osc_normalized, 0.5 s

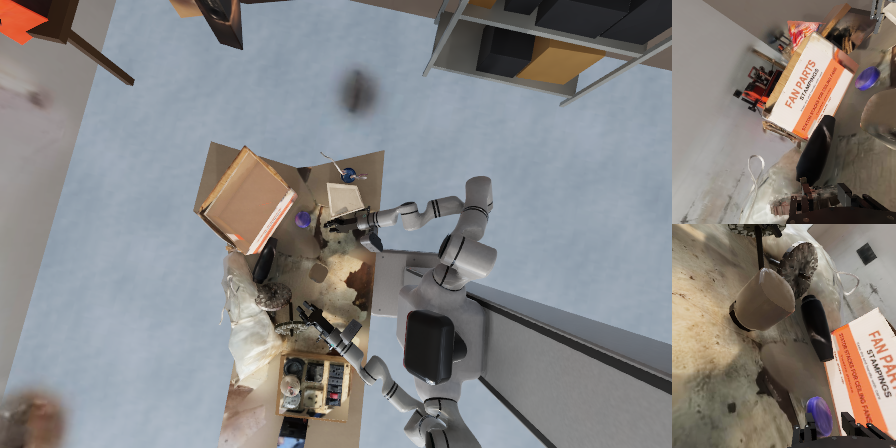R 334 -279 92, 81 19 -56, 59 -35 73, 36. L 404 28 128, 81 -54 -23, -45 -31 -83, 35. Camera 308 -239 1155, 0 -5 -100, -100 -9 0

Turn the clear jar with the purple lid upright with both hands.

[0.068, 0.372, -0.121, -0.146, -0.382, 0.338, -0.11, -0.120, -0.175, -0.223, 0.257, -0.220, -0.218, -0.09]
